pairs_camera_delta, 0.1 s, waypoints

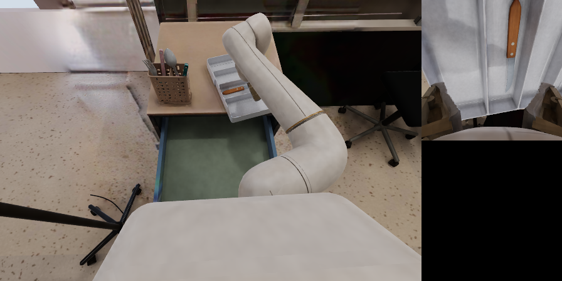R 156 -221 772, 21 18 96, -29 -93 24, 121. Camera 1454, 0 -46 -89

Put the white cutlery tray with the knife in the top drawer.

position x=+6 y=-14 z=+35 rotation rx=-3.1 ry=+0.8 rz=-0.2 grip=+1
